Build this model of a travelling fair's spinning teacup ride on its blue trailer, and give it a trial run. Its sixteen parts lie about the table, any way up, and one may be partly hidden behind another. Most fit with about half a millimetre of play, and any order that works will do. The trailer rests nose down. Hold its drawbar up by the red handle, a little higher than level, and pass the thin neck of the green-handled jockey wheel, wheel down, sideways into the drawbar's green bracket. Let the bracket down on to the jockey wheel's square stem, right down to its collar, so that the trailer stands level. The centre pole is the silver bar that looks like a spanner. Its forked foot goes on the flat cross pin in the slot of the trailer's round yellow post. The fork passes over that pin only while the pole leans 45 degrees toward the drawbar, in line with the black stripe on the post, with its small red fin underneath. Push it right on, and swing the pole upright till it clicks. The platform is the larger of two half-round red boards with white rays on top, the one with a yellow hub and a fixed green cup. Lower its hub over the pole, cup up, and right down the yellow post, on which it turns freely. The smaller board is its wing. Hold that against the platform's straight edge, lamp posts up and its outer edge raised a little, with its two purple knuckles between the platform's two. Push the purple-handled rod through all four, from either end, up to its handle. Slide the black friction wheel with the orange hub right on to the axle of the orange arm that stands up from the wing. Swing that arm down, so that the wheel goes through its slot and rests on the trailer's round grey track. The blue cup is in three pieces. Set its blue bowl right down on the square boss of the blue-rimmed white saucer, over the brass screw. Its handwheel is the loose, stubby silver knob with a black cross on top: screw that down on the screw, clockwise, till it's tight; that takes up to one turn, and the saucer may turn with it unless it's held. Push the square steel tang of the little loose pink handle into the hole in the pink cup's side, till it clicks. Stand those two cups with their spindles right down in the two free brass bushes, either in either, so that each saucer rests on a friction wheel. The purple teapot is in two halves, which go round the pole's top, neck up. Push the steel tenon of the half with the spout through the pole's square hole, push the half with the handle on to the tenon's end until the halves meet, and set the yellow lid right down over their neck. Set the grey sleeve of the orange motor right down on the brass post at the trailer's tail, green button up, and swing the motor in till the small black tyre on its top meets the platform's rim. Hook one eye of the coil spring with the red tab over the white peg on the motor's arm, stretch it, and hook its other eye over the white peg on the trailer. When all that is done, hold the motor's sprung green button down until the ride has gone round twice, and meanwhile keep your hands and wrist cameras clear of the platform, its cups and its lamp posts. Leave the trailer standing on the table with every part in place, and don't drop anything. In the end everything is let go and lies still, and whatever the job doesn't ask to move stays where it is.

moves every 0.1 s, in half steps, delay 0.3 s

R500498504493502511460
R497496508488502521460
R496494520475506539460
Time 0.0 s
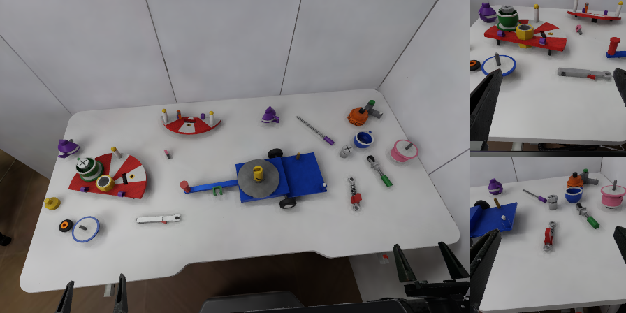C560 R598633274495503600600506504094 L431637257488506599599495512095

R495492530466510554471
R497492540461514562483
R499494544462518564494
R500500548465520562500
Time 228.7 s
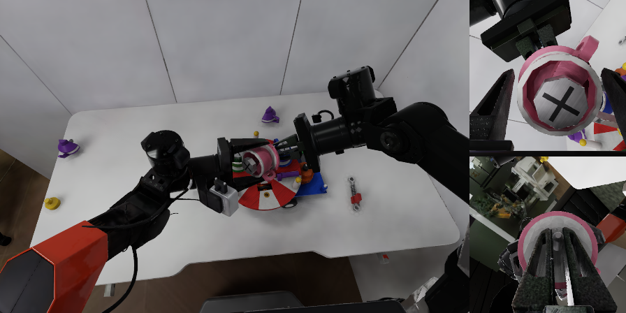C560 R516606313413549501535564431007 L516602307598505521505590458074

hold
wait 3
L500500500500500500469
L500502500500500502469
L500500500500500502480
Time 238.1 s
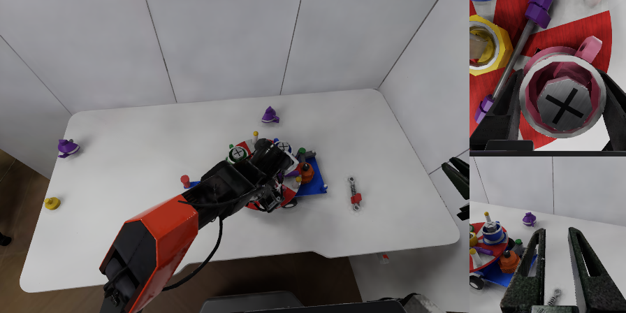C560 R602600306456500590590500544017 L524649310540586531561501421057

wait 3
L500502500500498500514
L500502500500498500511
L498502500500500500508
hold
hold
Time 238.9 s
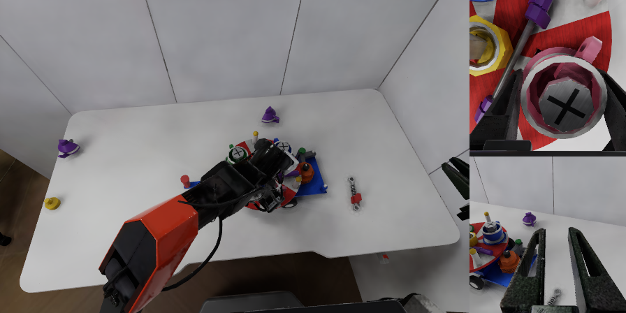C560 R602600306456500590590500544017 L524649310540586531561501421063

hold
L496488496
L491478491
L482456484
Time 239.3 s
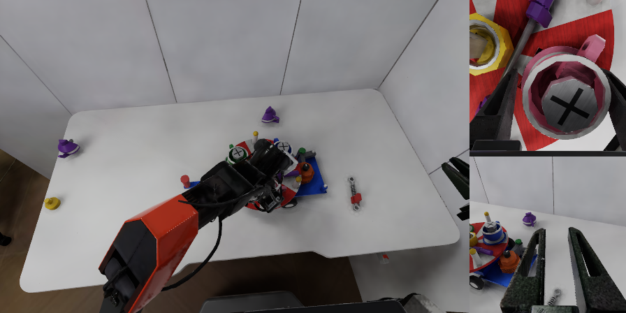C560 R602600306456500590590500544017 L524649310540586531561501421067

L474438479
L474434479
L478440483
L483458488
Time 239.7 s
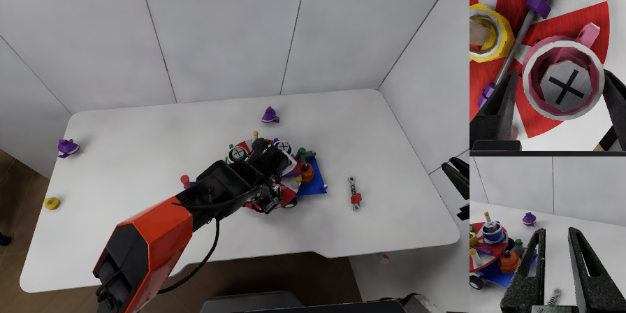C560 R602600306456500590590500544017 L522645308539587531561501421067

L489472493
L494486495
L498494498
hold
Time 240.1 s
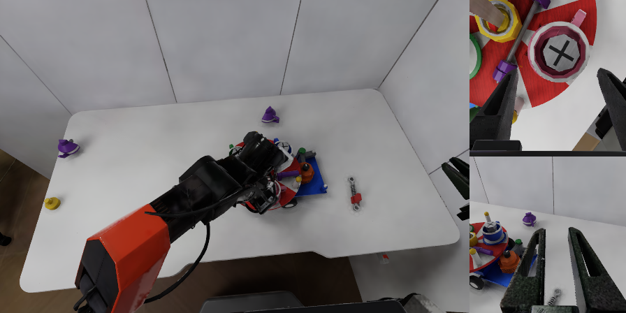C560 R602600306456500590590500544017 L518636306540586532561501421067

hold
hold
hold
R500504520498496502508 L480498500500496500463
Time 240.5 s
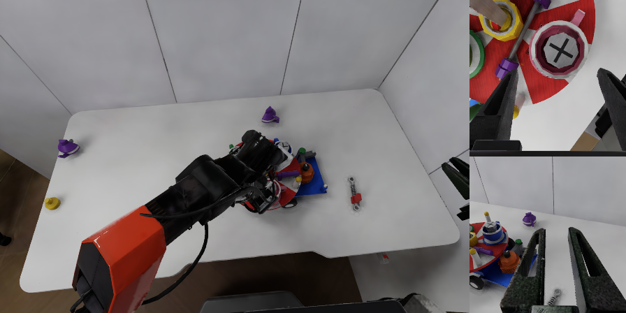C560 R602600306456500590590500544017 L518635305540586532561501421067

R501508540496492502507 L459494503502492500463
R493526582490484501505 L417482503506486497476
R485542609484478500500 L387470503511480493494
R468560619480476502500 L363460500511476491500
R458566618482478500500 L357452500513476491500
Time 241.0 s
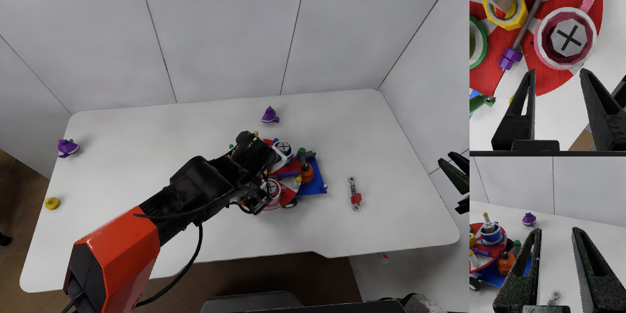C560 R602601311454501589589500546024 L513636305538587532563501422034

R447568615484478496500 L357452502515474492500
R445566614485480494500 L357456502515474492500
R439566610487484494500 L355458499515474492500
R435566607489486493500 L353460499513472491500
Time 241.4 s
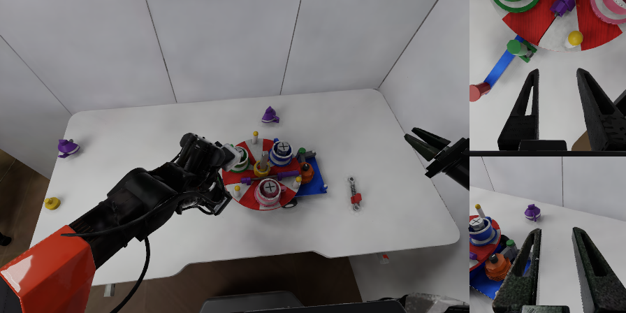C560 R597611332443511581582504557024 L490633305535584541573503431031

R424574598489486493500 L353462501513472493500
R419578591489486491500 L351466503513470495500
R412584580491486491500 L350482509511468495500
R409586572491486491500 L351498515511468495500
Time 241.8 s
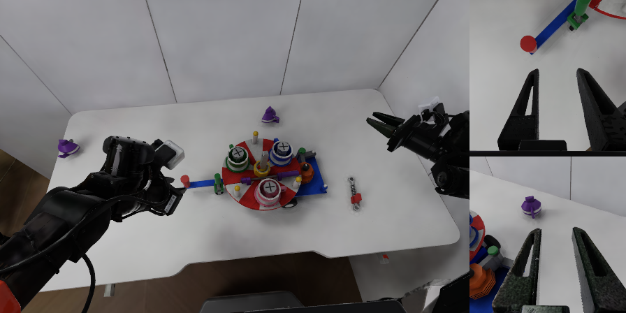C560 R588621351437519575577505563024 L468628305533580549580504440031

R402592561491486489500 L356524530509470495500
R401594553491486489500 L360540542507470495500
R399594541493486489500 L366558549505472494500
R402594533493486489500 L369568549503474494500
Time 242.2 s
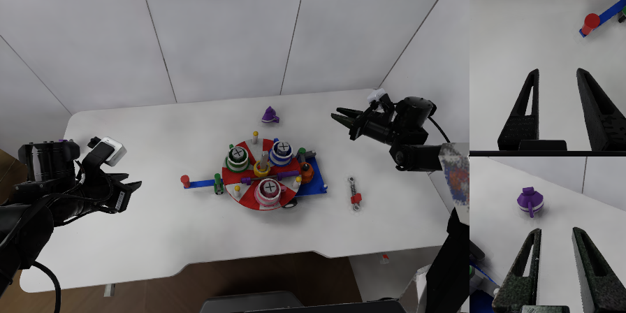C560 R571637369433528568572504569024 L440624307527574561589505454031

R415582520493488491500 L371572550501476494500
R430568514495490491500 L373574550501476494500
R453546509497494494500 L373576550501476494500
R465530504 L375576550501478492500
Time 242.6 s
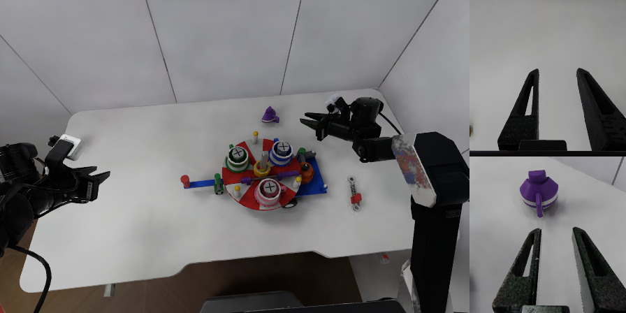C560 R554654377430535561566502575024 L418631316519569570595506468031

R482516502 L377578550503478492500
R492506501 L378580548503478492500
R496504500 L382582545501480492500
R496502500 L384580545501482492500
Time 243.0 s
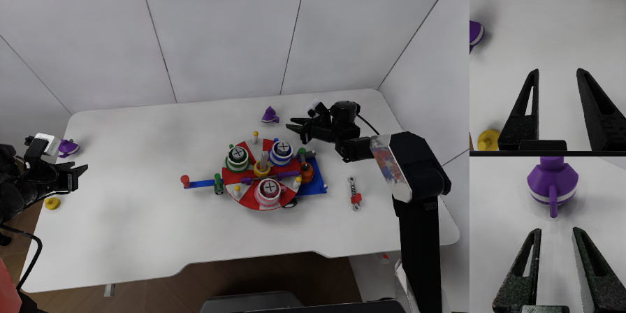C560 R546662378429539558564501577024 L396641326511565575598505482031

L401572539501484492500
R496502500 L418568531501486492500
L446552518499490494500
L464540512498494496500
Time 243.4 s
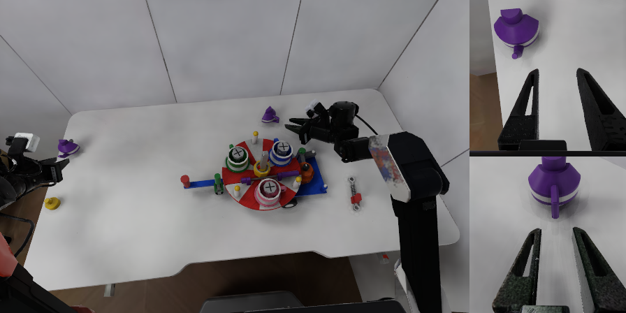C560 R546662378429539558564501577024 L375651335503562579600503494031

L483524506
L494514503
L498506500
hold
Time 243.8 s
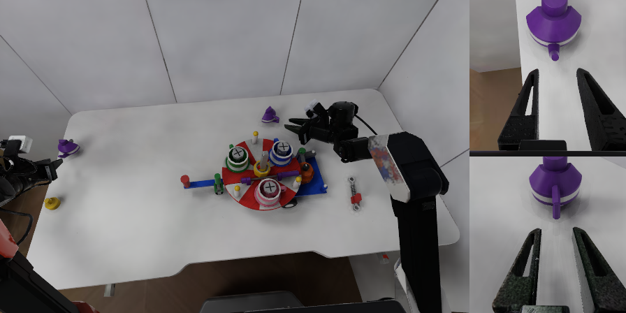C560 R545662378429539558564501577024 L365658339500561579600500500031

hold
R493504507 L501508510
R484510514 L502516520
R471518523 L504530535
R465524528500498498500 L505538543
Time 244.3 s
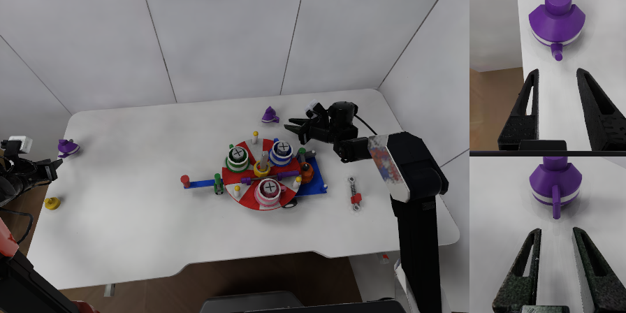C560 R545662379429539558564501577024 L365659339500561579600500500031

R467522524 L507540541
R471518521 L506540533
R482510514 L503530523
R487506509 L504522515
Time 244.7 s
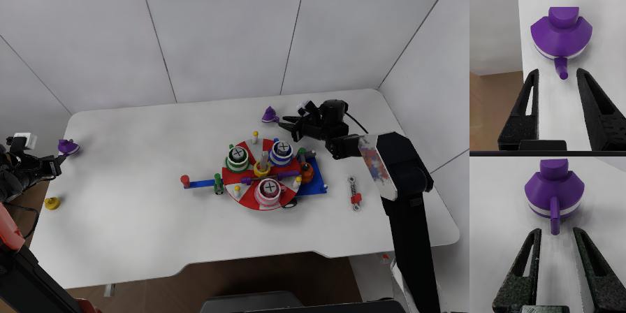C560 R540665383429539558563500577024 L364662345499560580600500501031

R496502504 L503512508
L504506504
L502504502
L502504502
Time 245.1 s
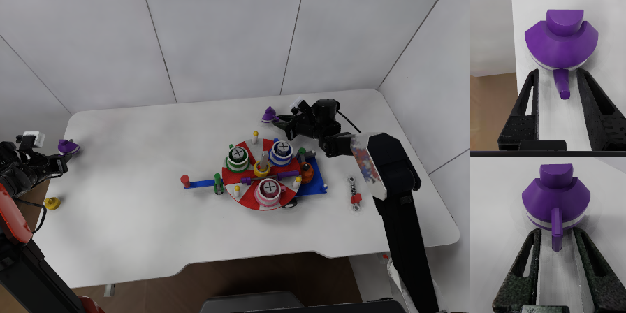C560 R536667386429539558563499578024 L364666348500561579600500500031

L502502502
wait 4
R500500500500500502475 L500500500500500500470
R500500500500500502475 L500500500500500500470
R500502500500500500487 L500500500500500500483
R500500500500500500493 L500500500500500500488
